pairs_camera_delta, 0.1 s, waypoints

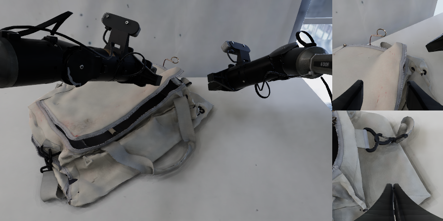R 138 -73 674, -57 16 80, 82 0 58, 0. L -54 -98 530, 42 -12 90, 85 40 -34, 46. Camera 484, -1 -77 -64

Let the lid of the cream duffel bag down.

R: position x=+0 y=+1 z=+1 rotation rx=+0.3 ry=-0.3 rz=-0.3 | L: position x=+24 y=-17 z=+36 rotation rx=-0.6 ry=-0.3 rz=+1.3 grip=+8
